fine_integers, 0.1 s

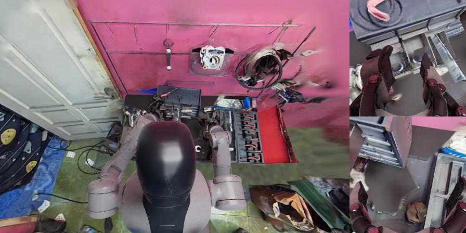R 462 -248 189, 81 11 -57, 14 -99 0, 121. L 512 27 204, 69 -36 -62, -46 -89 1, 37. Camera -20 -27 1283, 41 -2 -91, -3 -100 0
46186,-24835,18937,-27227,-1895,-14228,12060,51212,2711,20448,25803,-6261,12409,3694

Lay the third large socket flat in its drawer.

46186,-24835,18937,-27227,-1895,-14228,12060,51164,1732,20613,26169,-6379,11829,3849
